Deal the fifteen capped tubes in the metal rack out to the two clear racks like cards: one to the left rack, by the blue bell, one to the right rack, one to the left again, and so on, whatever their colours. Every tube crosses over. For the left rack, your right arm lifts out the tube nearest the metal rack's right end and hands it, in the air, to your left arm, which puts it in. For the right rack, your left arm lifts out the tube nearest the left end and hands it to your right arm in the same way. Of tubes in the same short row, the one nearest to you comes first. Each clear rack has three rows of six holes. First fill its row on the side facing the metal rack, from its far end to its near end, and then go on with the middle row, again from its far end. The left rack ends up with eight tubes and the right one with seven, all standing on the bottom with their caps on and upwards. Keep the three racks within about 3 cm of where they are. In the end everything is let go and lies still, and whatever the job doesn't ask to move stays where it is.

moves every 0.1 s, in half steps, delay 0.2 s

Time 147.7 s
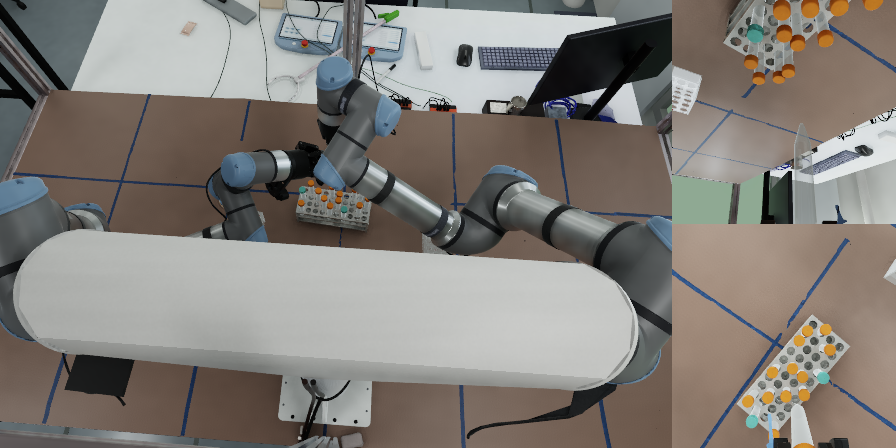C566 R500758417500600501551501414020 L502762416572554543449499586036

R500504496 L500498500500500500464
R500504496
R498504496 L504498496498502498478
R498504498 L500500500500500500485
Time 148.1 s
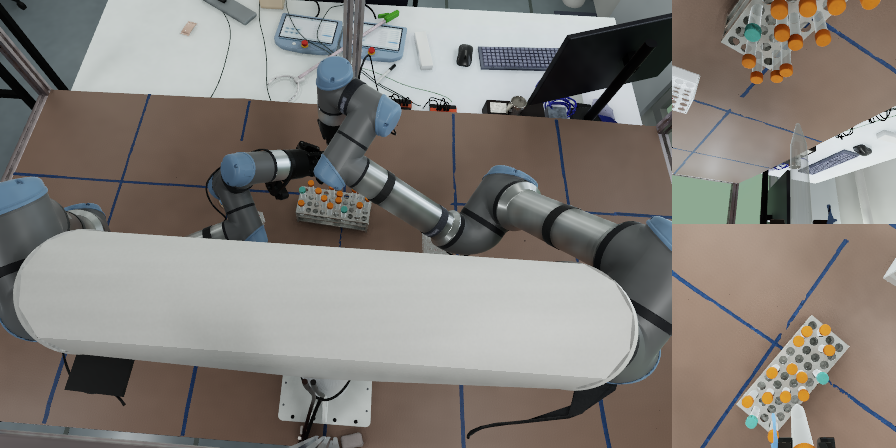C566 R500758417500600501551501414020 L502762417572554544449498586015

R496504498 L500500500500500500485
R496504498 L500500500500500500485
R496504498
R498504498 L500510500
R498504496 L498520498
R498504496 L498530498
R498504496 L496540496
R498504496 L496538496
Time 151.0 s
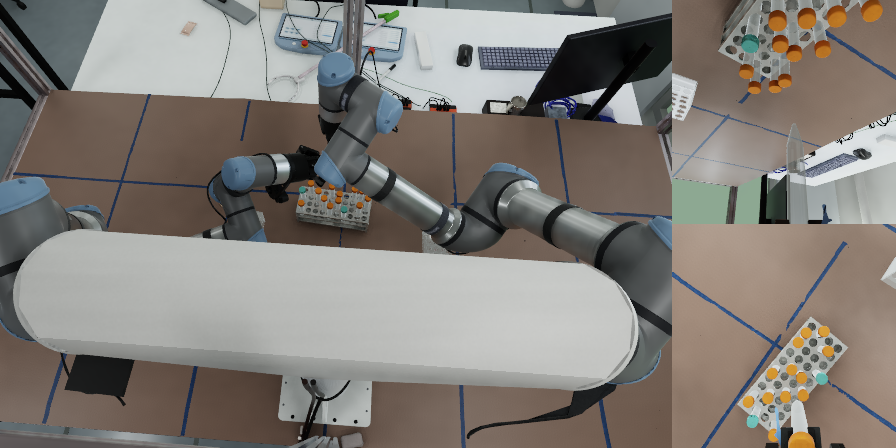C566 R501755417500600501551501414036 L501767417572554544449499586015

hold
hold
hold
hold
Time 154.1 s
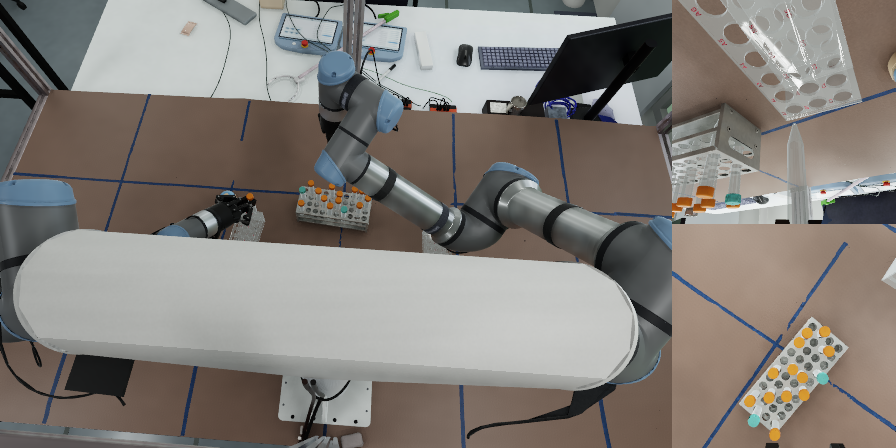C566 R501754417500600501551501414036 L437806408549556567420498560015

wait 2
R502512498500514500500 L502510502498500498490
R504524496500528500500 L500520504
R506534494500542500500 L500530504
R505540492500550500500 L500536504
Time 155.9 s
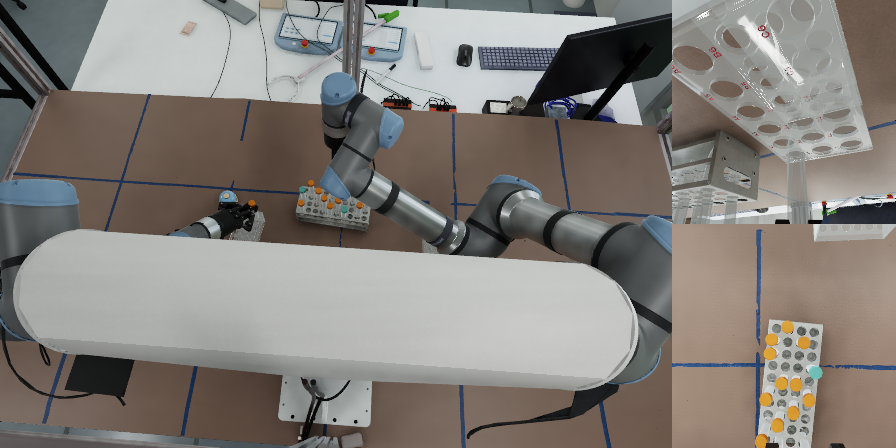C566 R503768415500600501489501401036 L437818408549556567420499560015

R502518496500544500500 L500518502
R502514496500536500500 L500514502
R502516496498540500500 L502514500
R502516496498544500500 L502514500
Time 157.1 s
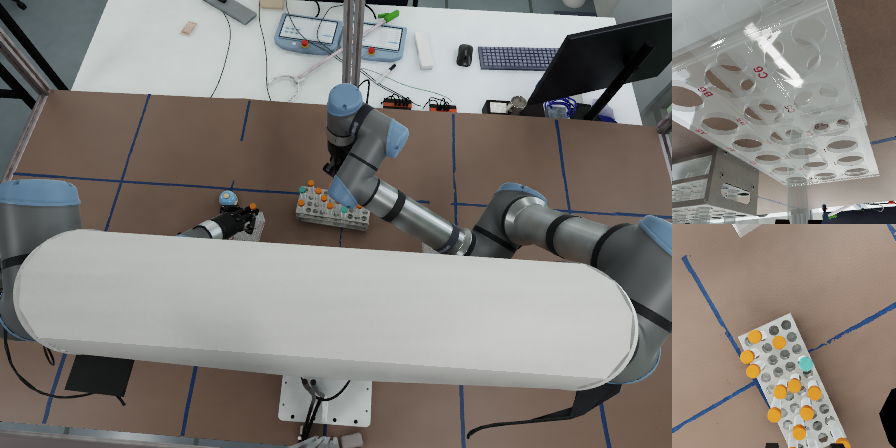C566 R503774414494600505441501419036 L437823408549556567420499560015

R498504498525508532500 L502508500
R498502498527504536500 L502506500
R496502498531502540500 L502506500
R496502498535500543500 L502508502
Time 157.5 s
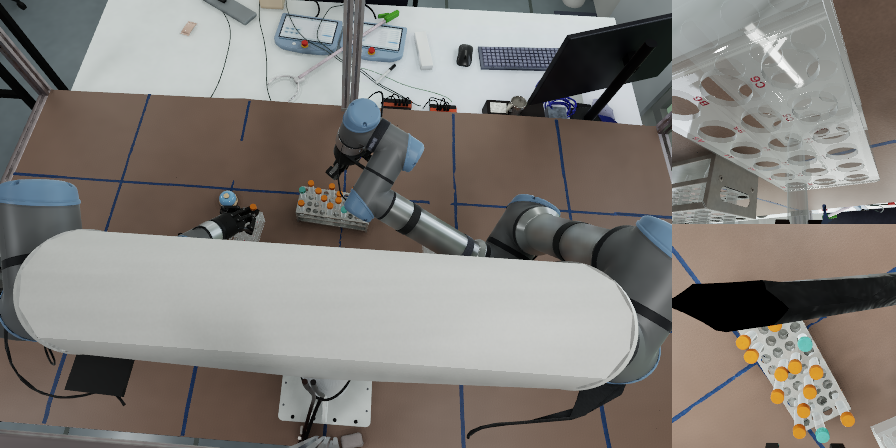C566 R503775414481597516437500423036 L437824408549556567420499560015

R496500498538500545500 L502508502
R496500498538500545500 L502508502
R498498498538500547500 L502508502
R498498498538500547500 L502508502
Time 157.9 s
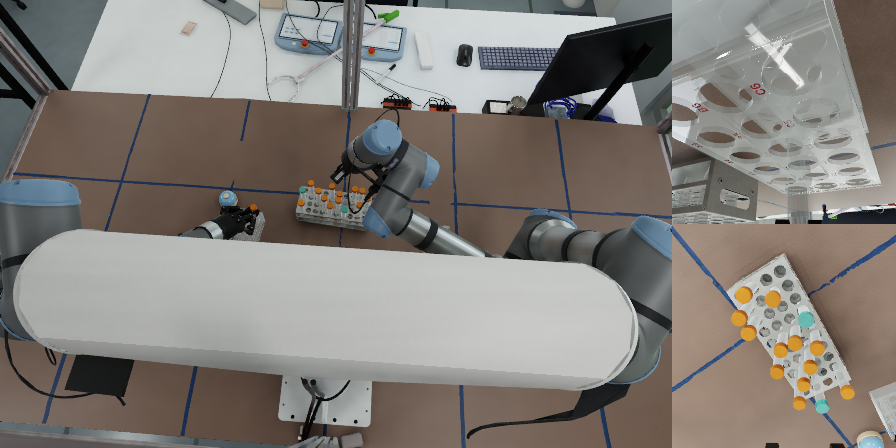C566 R503776414465589530436501423036 L437825408549556567420499560015

R498498498538500547500 L502508502498500502490
R498498498538500547500 L502508502
R498498498538500547500 L502508502
R500498498538500547500 L502508502498500504490
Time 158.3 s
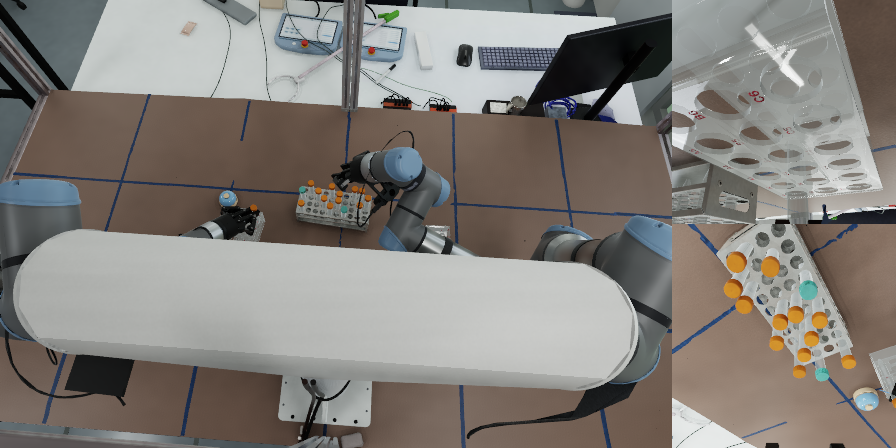C566 R502776415449574543436500423036 L437826408549556566420499560015

R500500498529500534500 L502506502
R502500498518500525500 L502504502
R502500498511500513500
R502500500505500508500
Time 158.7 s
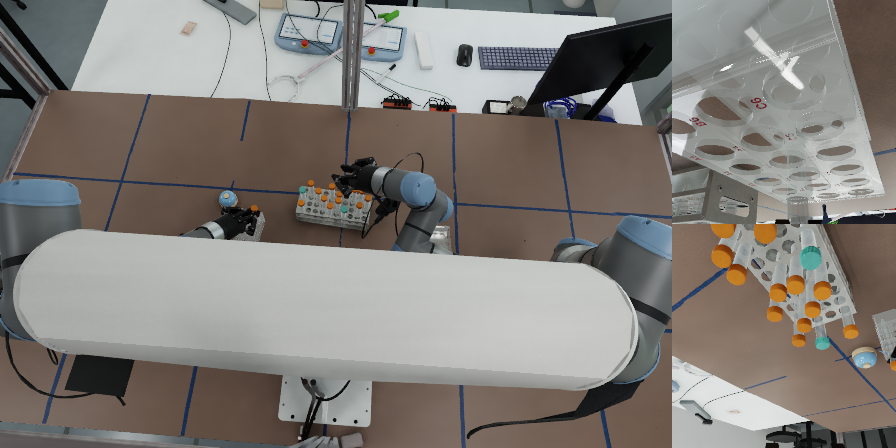C566 R502776414437558552436500423036 L437827408549557566420499560015

hold
hold
hold
hold
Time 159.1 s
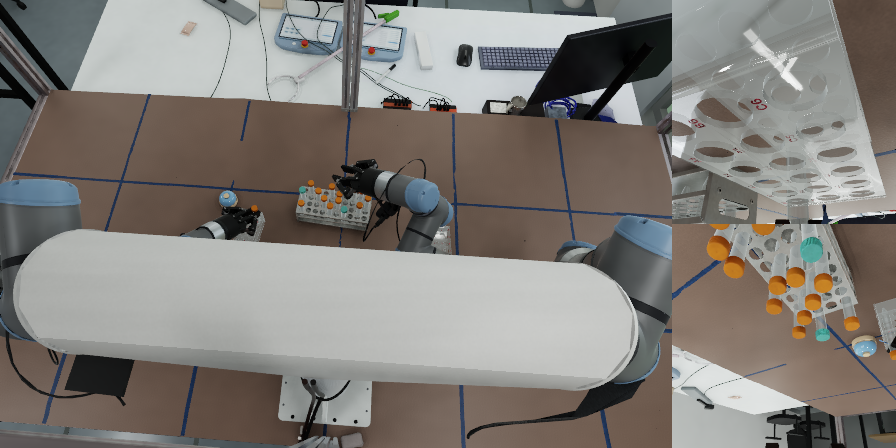C566 R502776414435554553436500423036 L437827408548558566420498560015

hold
L498500500500500498514
L498500500500500498514
L493496490500500498514
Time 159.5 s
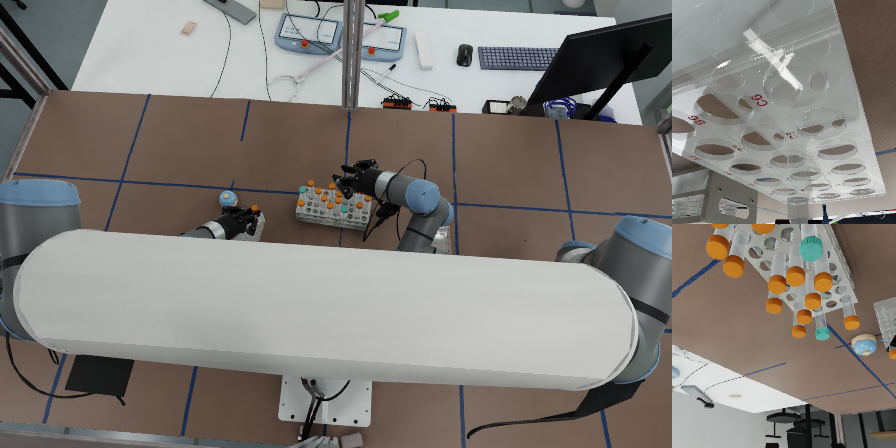C566 R502776414435554553436500423036 L437827408548558566420498560015

L485492483498500500514
L480486477494500504509
L480478473489500509500
L482474475477500518500
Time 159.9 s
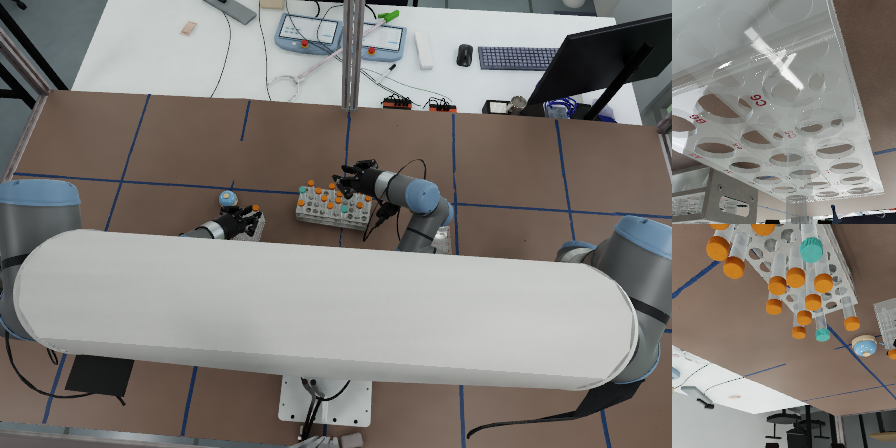C566 R503777414435555553436500423036 L436826407549557566420499560029

L484470479466500525500
L487466485458498531500
L489462489452498534500
L491460493453506536500
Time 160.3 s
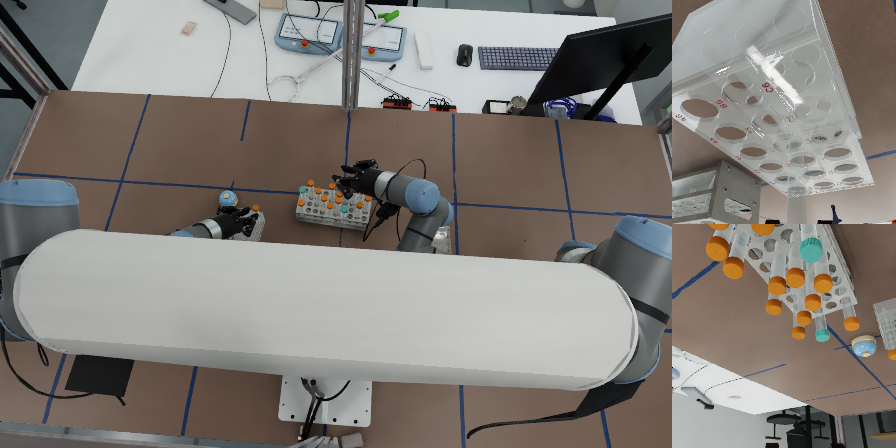C566 R502777414435555553436500423036 L435823405544567559420499561029

L494458494453512536500
L496456494455522538500
L496456496457528537500
L498456496459534537500
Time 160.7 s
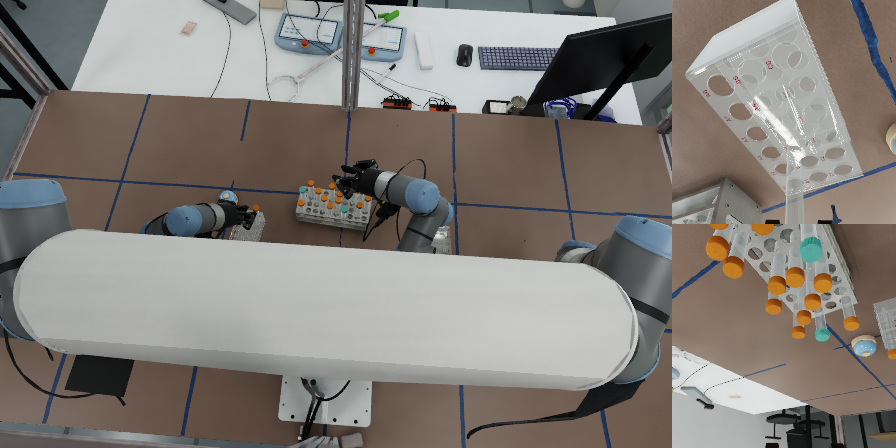C566 R502777414435555553436500423036 L434818404534584543422499563029

L500456498463540535500
L504458498465542537500
L506458500467544537500
L508460499469544538500
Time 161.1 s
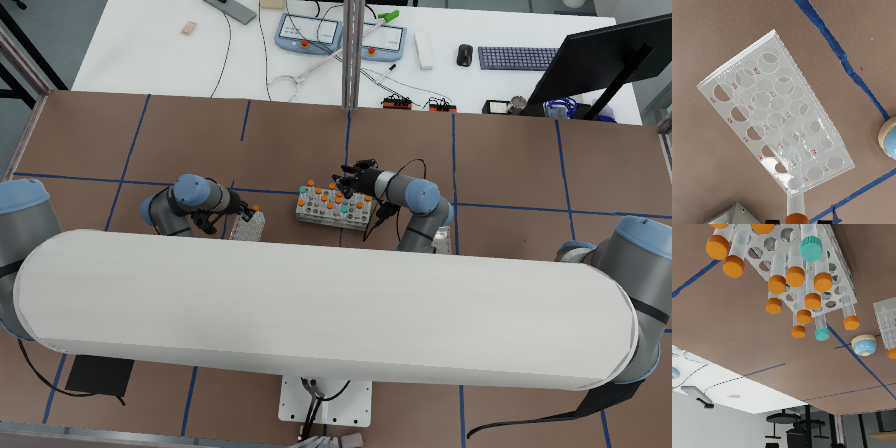C566 R502776414435554553436500423036 L434813404525594524433499574029

L510460499469544538500
L508468499478534530500
L506478500483524519500
L502488500491514511500
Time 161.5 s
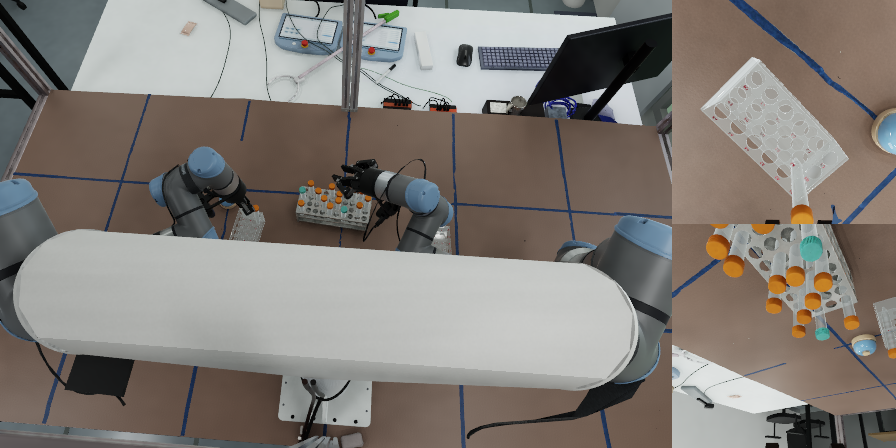C566 R502776414435554553436500423036 L435809404512599508448499585029

L500494500494506506500
hold
hold
hold
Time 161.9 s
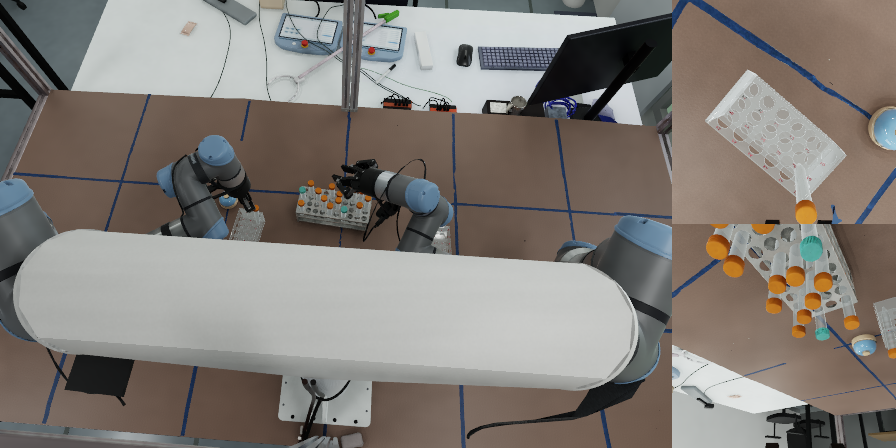C566 R502776414435554553436500423036 L436807404508600504453500588029

hold
hold
hold
hold
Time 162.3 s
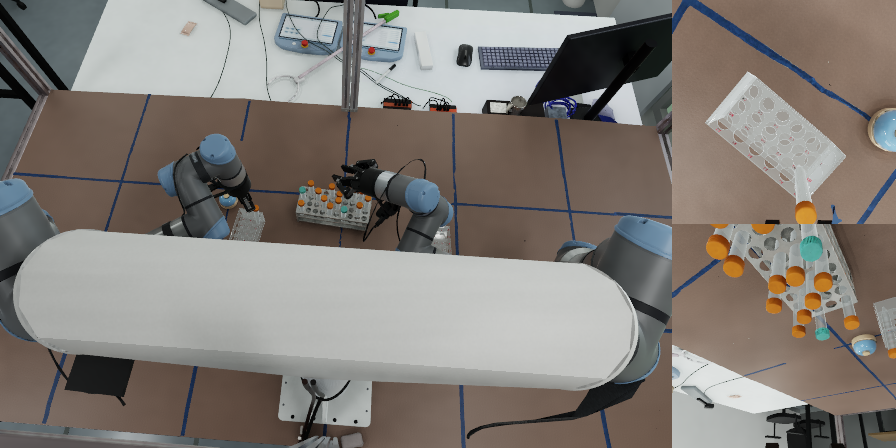C566 R502776414435554553436500423036 L435807404507600503453501588029

L508504503502504500500
L535514513502516502500
L572526527502534506500
L619536535501552510500
L656542540501568514500
L682540540501578516500
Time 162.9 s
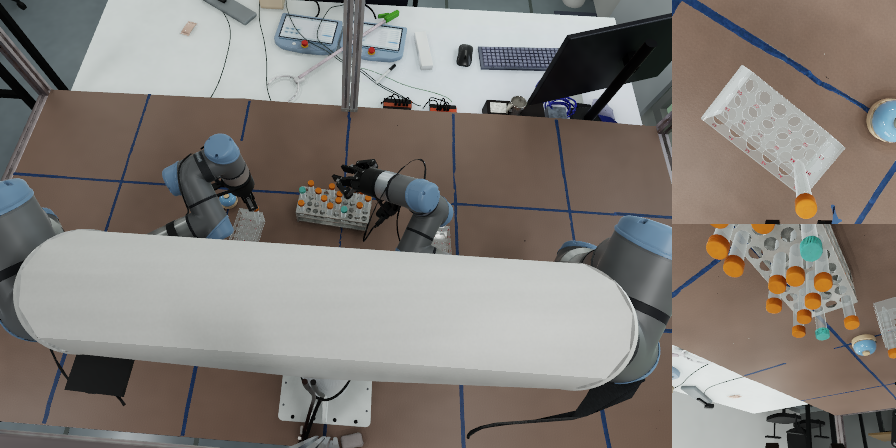C566 R502776414435554553436500423036 L440809406506600504460499592029

L689532534499580516500
L676522525499574514500
L641512513499558510500
L597506507498540506500
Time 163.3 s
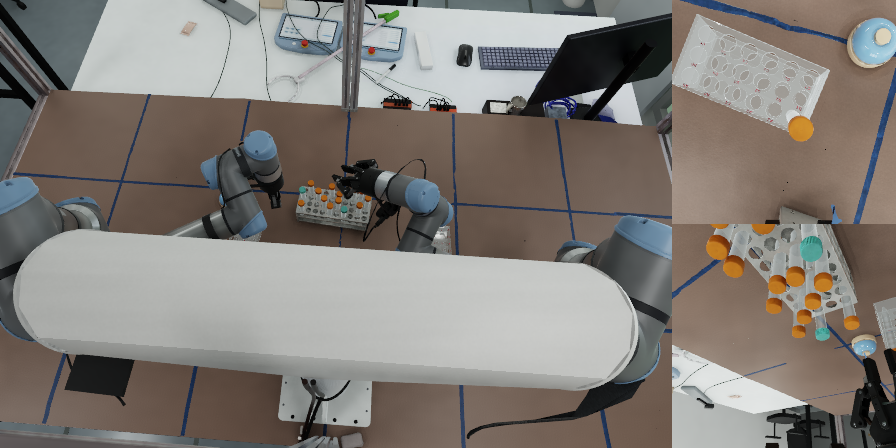C566 R502776414435554553436500423036 L462814411501600503491497600029

L558502502498524504500
L532500500500512502500
L516500499500506502500
L508500497
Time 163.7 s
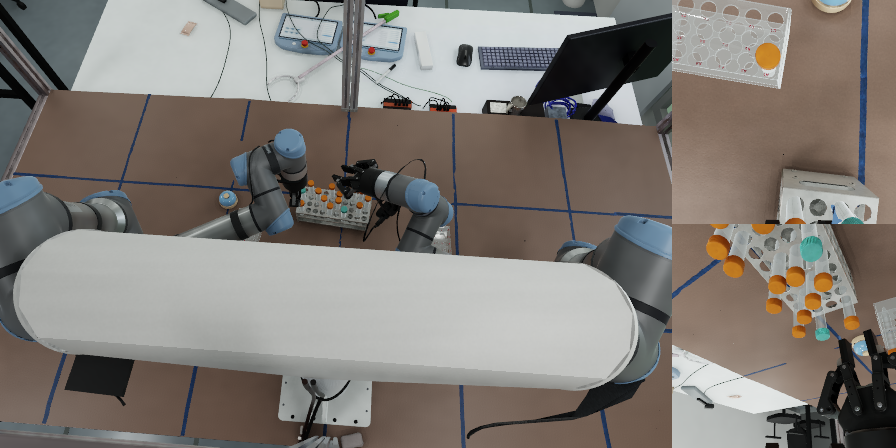C566 R502776414435554553436500423036 L473814413498600502507498600029

L504500498
hold
hold
hold
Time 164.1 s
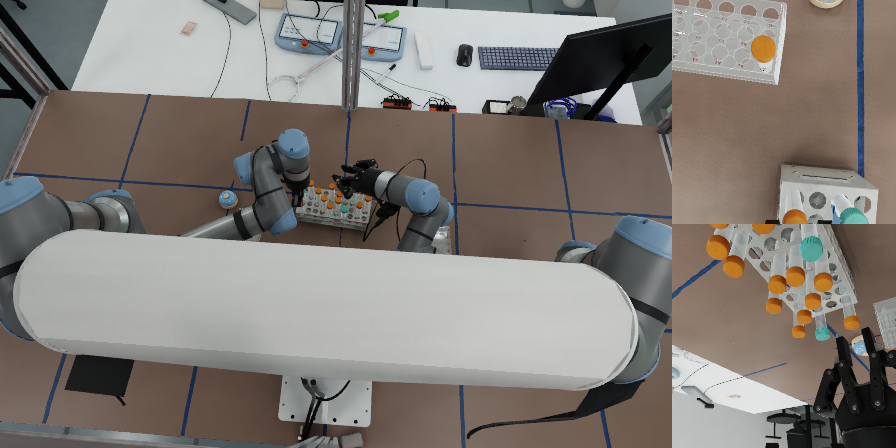C566 R502776414435554553436500423036 L474814412498600502508498600029

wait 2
L500506500
L500510500
L502514500
L502516500
L500516500
L500516500
L498514500
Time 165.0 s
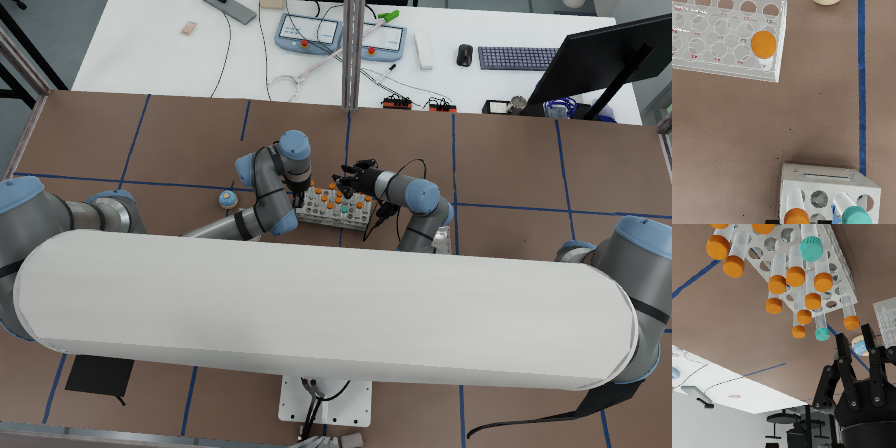C566 R502776414435554553436500423036 L474816412498600503508498600029

L498514500
L498514500
L498512502
L498512502
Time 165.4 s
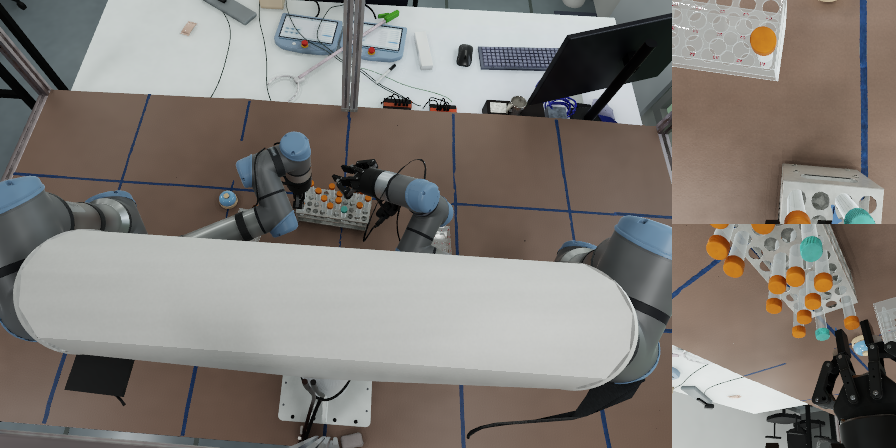C566 R502776414435554553436500423036 L474817412498600503508498600029

L498512502
L498512500
L496510500
L496510500
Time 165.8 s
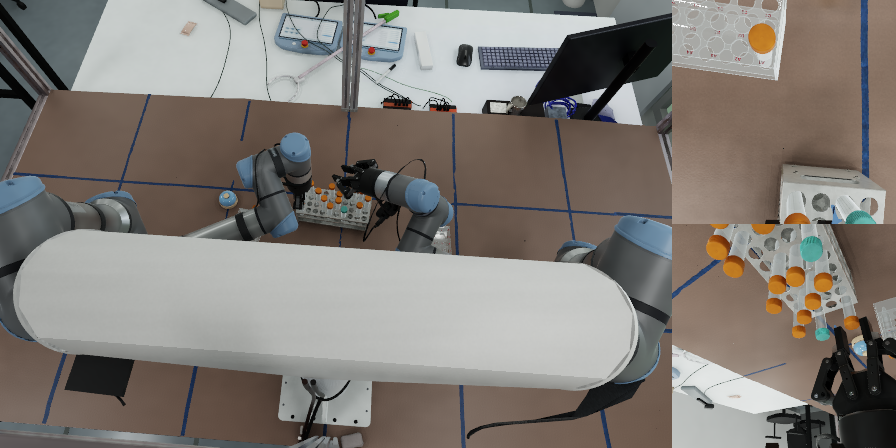C566 R502776414435554553436500423036 L474818412498600503508498600029

L496510500
L498510500
L498512500
L498510500
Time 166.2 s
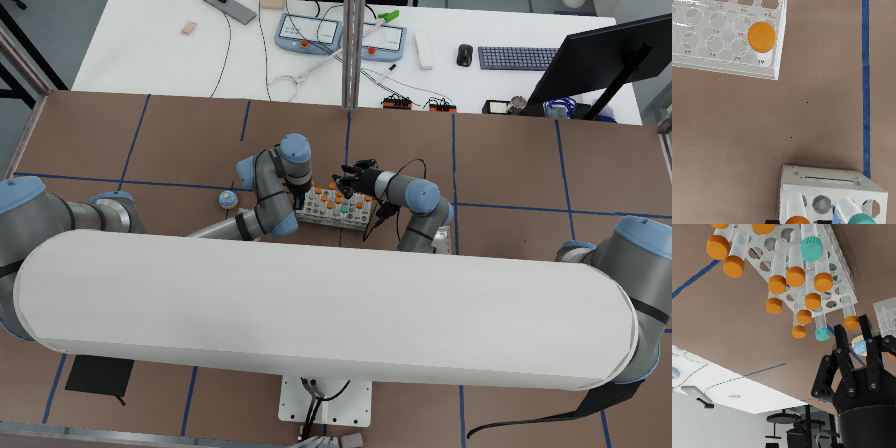C566 R502776414435554553436500423036 L474819412498600503508498600029

L498508500
L498506500
L498506500
L498504500
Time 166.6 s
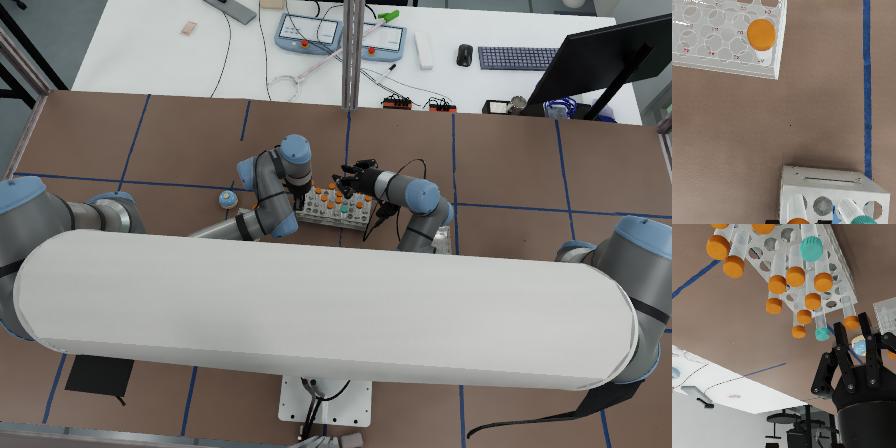C566 R502776414435554553436500423036 L474820412498600503508498600029

hold
hold
hold
hold
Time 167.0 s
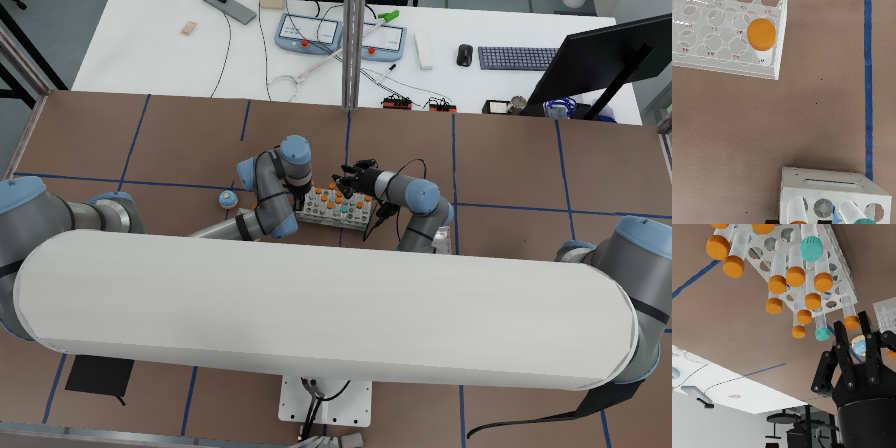C566 R502776414435554553436500423036 L474821412498600502508498600029

hold
L500498500500500500471
L500498500500500500471
L500496502500500500471
L498492504
L499482508500500500480
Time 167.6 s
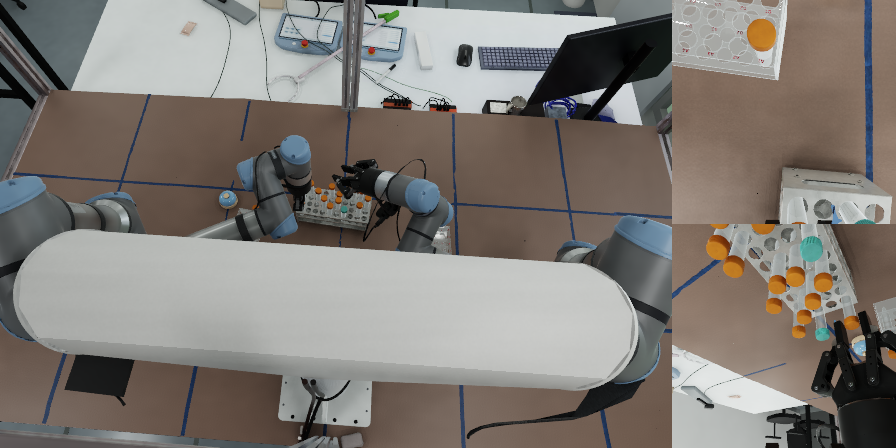C566 R502776414435554553436500423036 L474821412498600502508498600021

L499470510500500500480
L501460510500500498480
L503454508
L502450506498500496490
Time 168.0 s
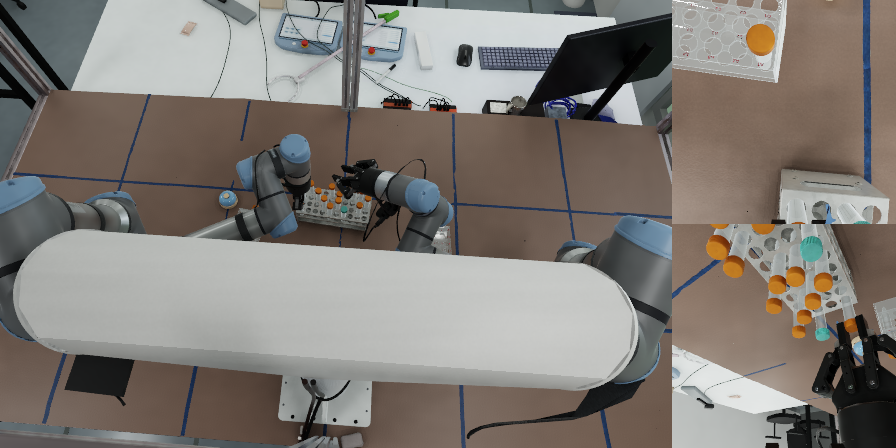C566 R502776414435554553436500423036 L474819413497600502508498600021

L502450504
L502448504
L502448504498500496490
L500448504
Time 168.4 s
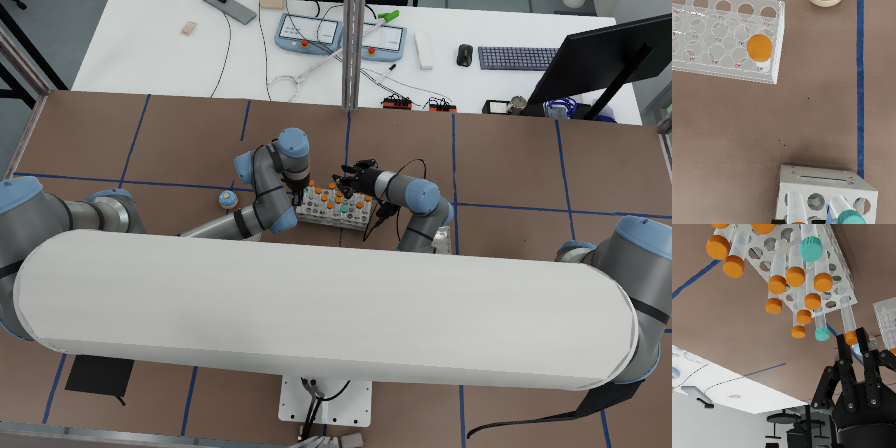C566 R502776414435554553436500423036 L473814413498600501508499600021

L500448504496500496490
L500448504
L502448502
L502460502
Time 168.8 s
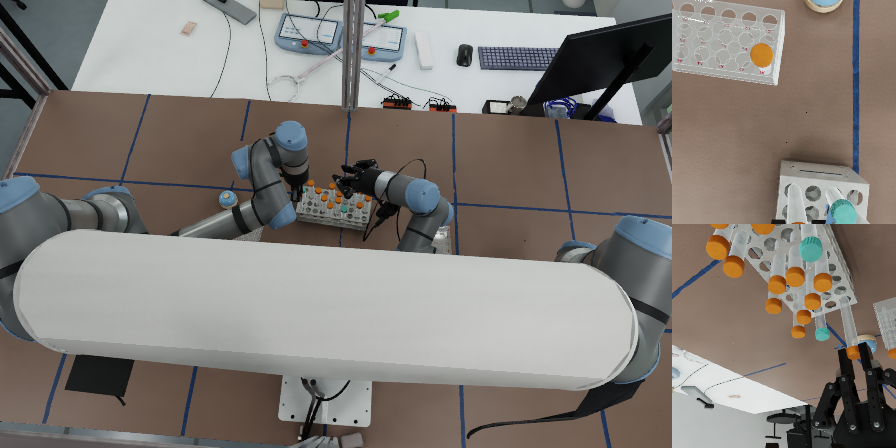C566 R502776414435554553436500423036 L473808414499600500508500600021

L502470502
L502482502
L502488502
L502492502
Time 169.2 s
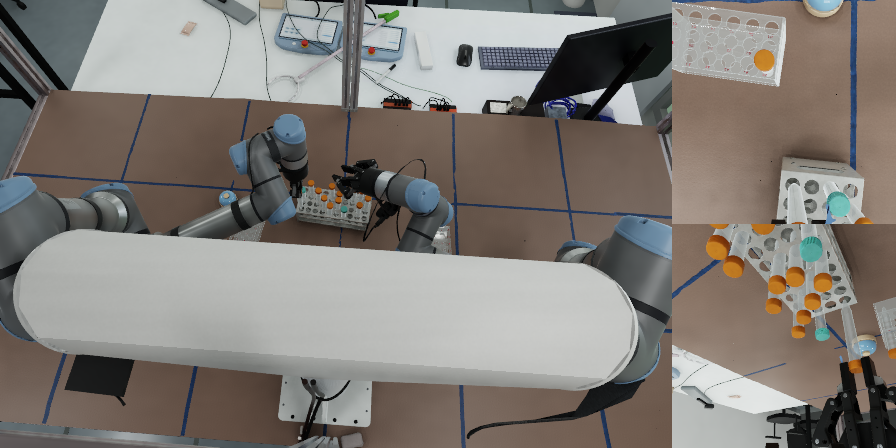C566 R502776414435554553436500423036 L473804414500600499508501600021

L502494502
L502494502
L502496500
hold
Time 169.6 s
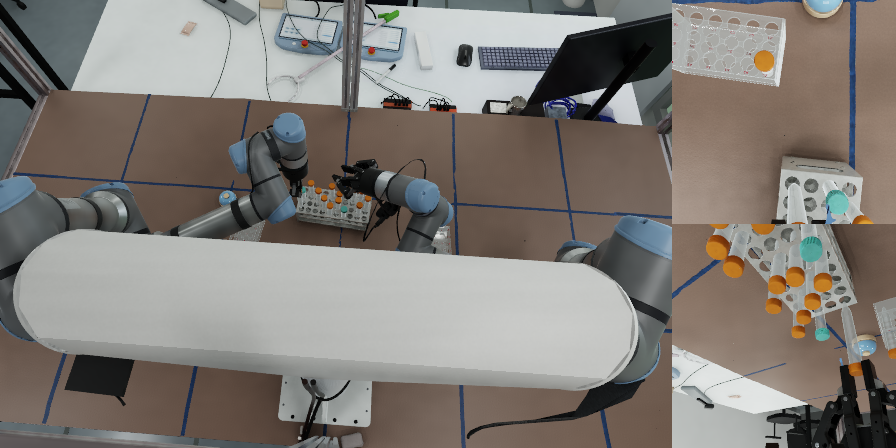C566 R502776414435554553436500423036 L473803414500600499508501600021

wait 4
L506494502500504502490
L525474506500516500490
L551444512500530500490
L578410518502548500490
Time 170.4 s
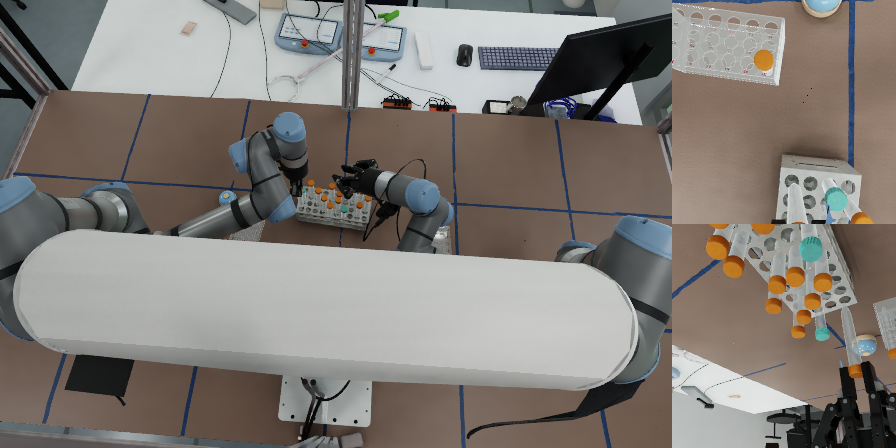C566 R502776414435554553436500423036 L474802414500600499509501600021

L600378518500562500490
L614350517500572500490
L619336513500578500490
L613334505500576500490
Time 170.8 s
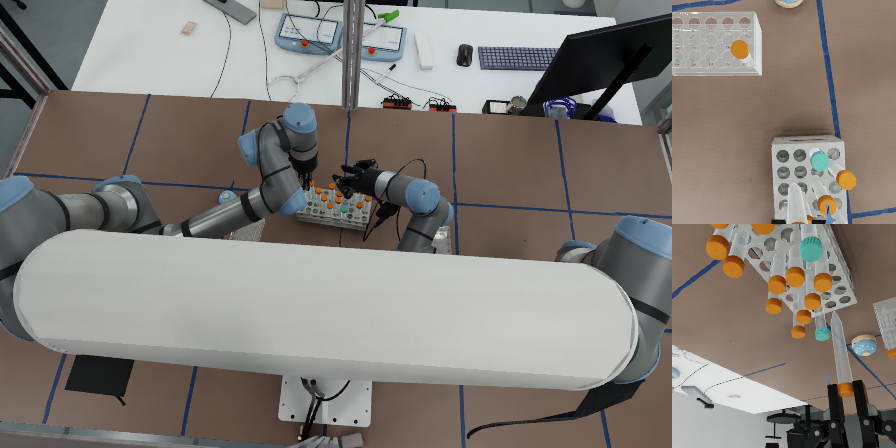C566 R502776414435554553436500423036 L484791416500600500529500596021

L596348501500568500490
L572380499500552500490
L546420498500534500490
L526452500500520500490
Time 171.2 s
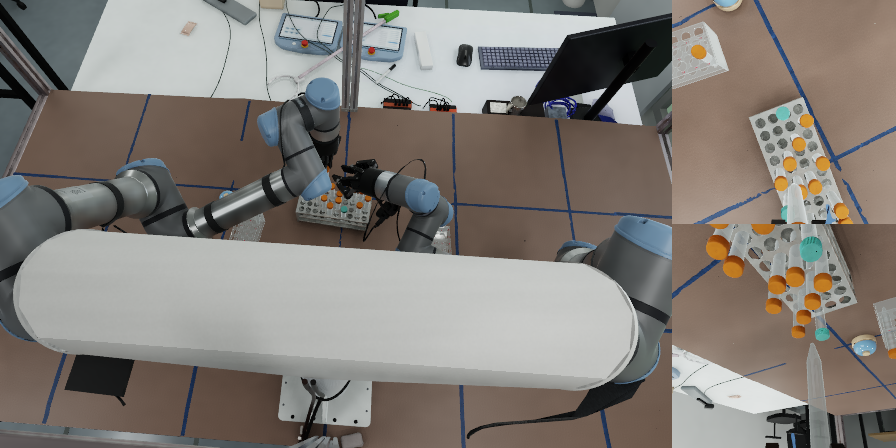C566 R502776414435554553436500423036 L497772416500600500557500582021

L514476499500510500490
L506490500
L502496500
hold
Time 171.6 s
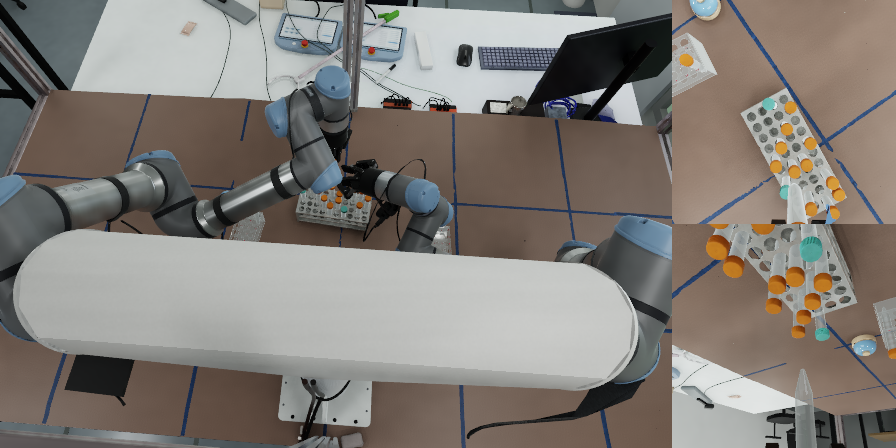C566 R502776414435554553436500423036 L500766416500600500563500577021

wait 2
R492492505
R485484509500500498500
R477474514
R475472518
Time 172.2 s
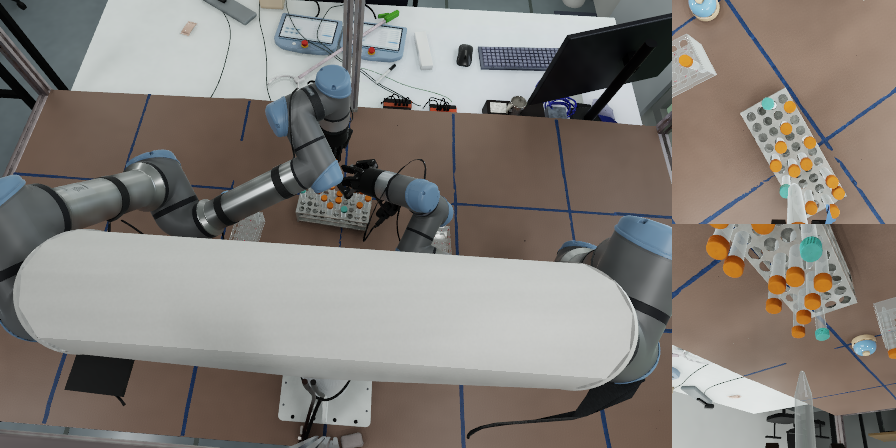C566 R502776415435554553436500423036 L500766416500600500564500577021

R481476515
R489484511
R494490506
R498496504
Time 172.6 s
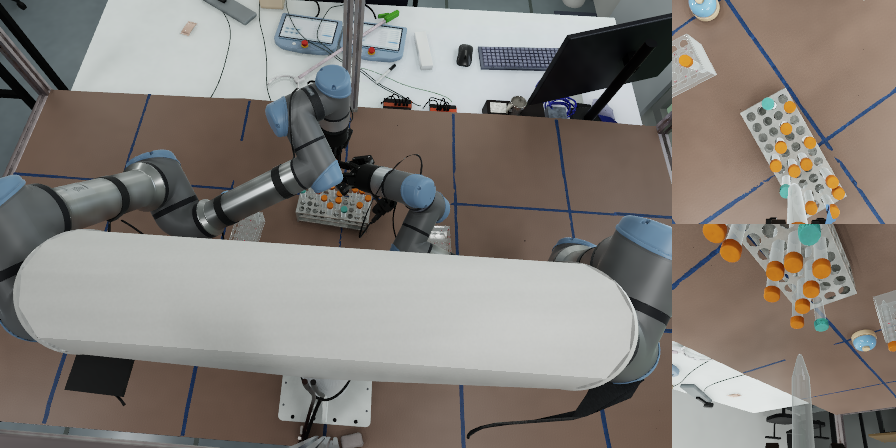C566 R499773416436555553436500423036 L500766416500600500564500577021

hold
hold
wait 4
R500500500500500498464
R500500500500500498464
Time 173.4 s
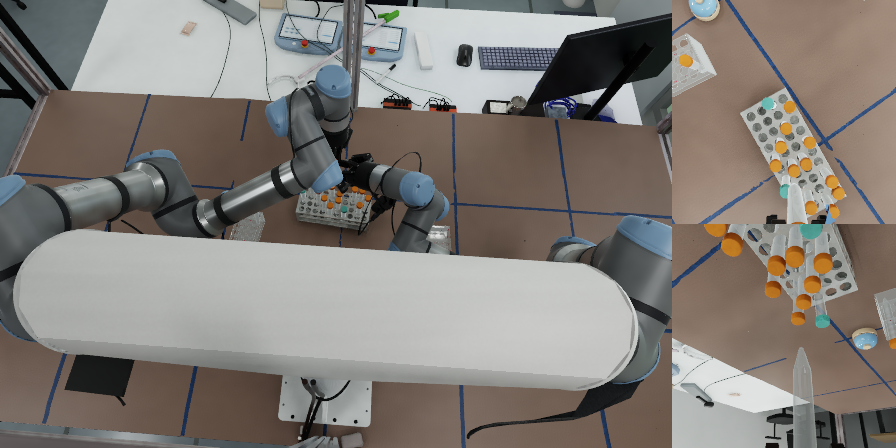C566 R499773417436555553436500423036 L500766416500600500564500577021

R500500498500500498464
R498498498
R498496498500500500474
R498496500500500502485
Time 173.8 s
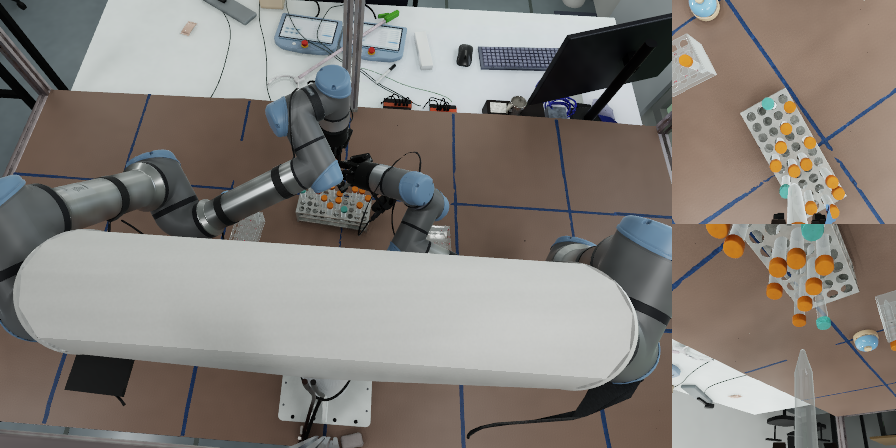C566 R499773417436556553436501423015 L501766416500600500564500577021

R498496500500500502485
R498496500500500502485
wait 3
L500502500500500502515
L500502500500500502515
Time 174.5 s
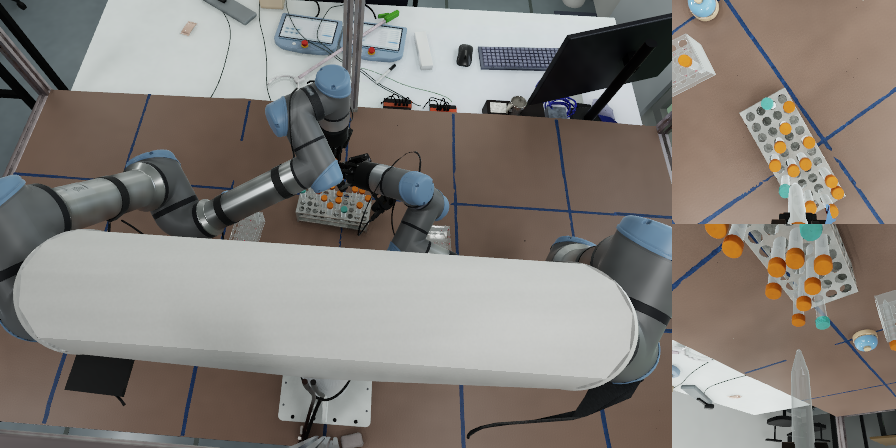C566 R499773417436556553436500423015 L500765416501600500564500577021

L498490502500500502515
L496480504500500502515
R502504500 L496480504500500500511
R504508500 L498480504
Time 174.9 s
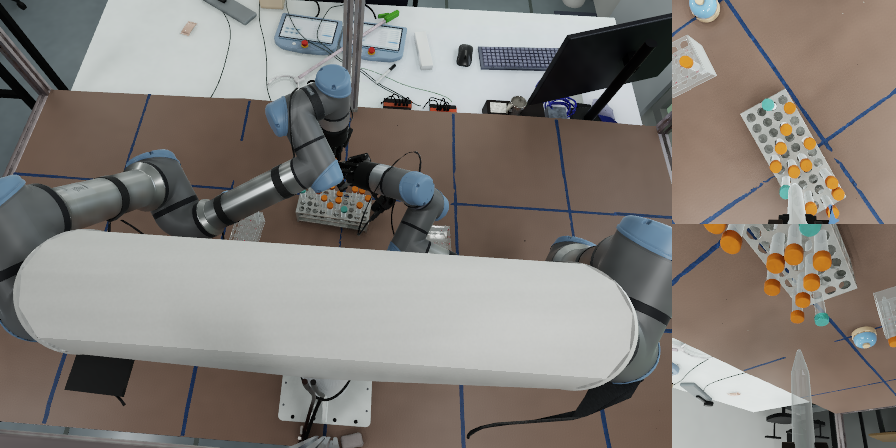C566 R498772417435555553437500423015 L500765416500600500564500577036

R504508500 L500484502
R504506500 L502490500
R504506500 L504492500
R502504500 L504494500
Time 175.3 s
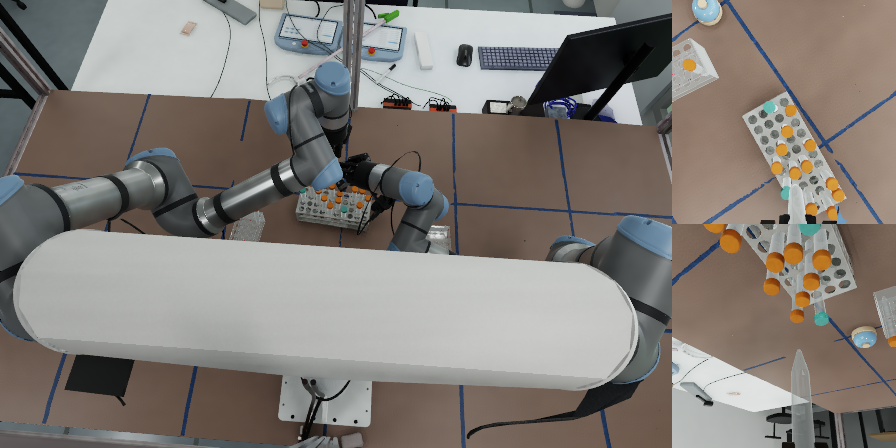C566 R499772417436555553436500423015 L499764417500600500564500577036

L502496500
hold
hold
hold
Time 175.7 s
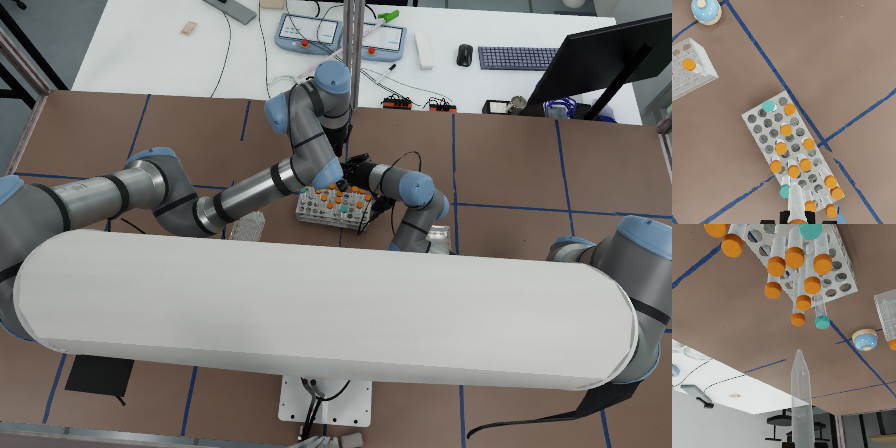C566 R499773417436556553436500423015 L500763417500600500564500577036

hold
R510510497
R542538493500508500490
R587578485498518500490
R642620471496530500490
R697648455496540500490
R667622459496532500490
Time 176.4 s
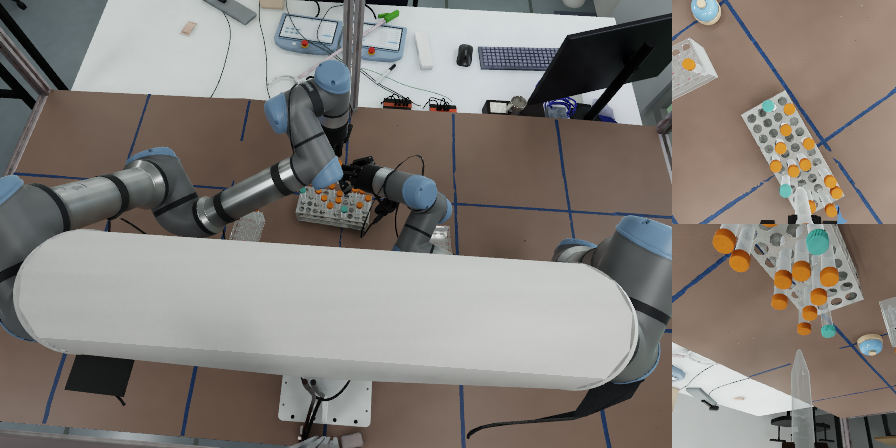C566 R506779416439556556433500426015 L500763417500600500564500577036

R703626446496538500490
R730622434498540500490
R688592446498534500490
R714586436500536500490
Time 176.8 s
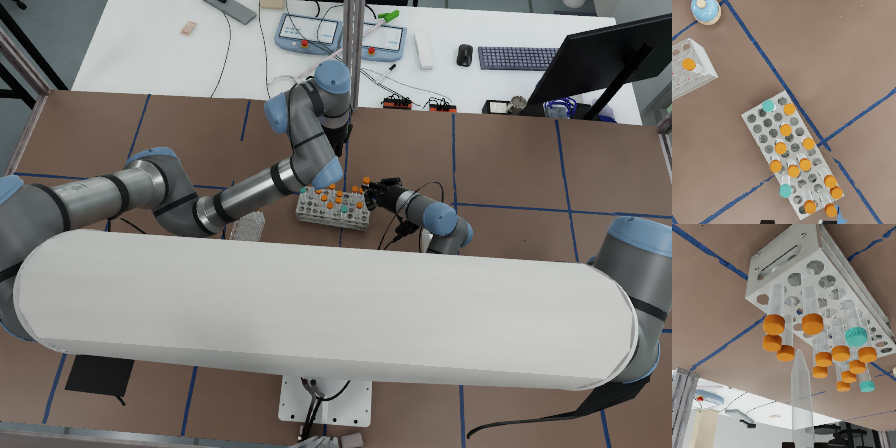C566 R529795411448557564422499437015 L500763417500600500564500577036

R723570431502536500490
R731558426504538500490
R715542431504534500490
R670526445504526502490
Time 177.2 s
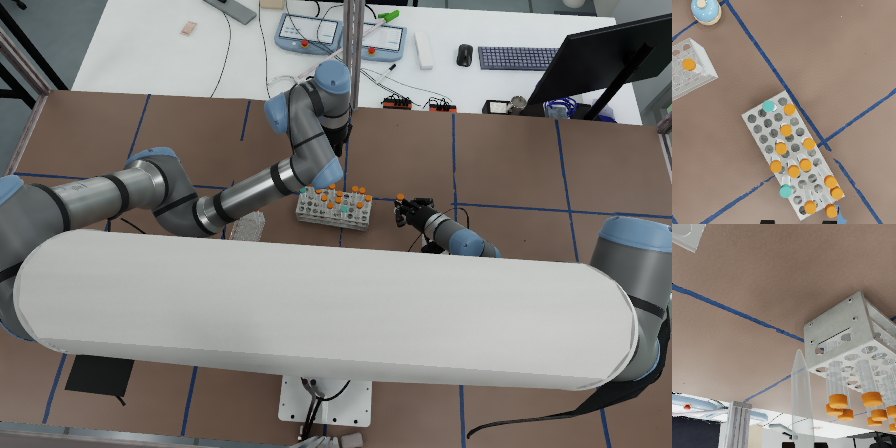C566 R556806403459557571413499450015 L500763417500600500564500577036

R614512463504518502490
R566504477502510502490
R533502487
R515500493
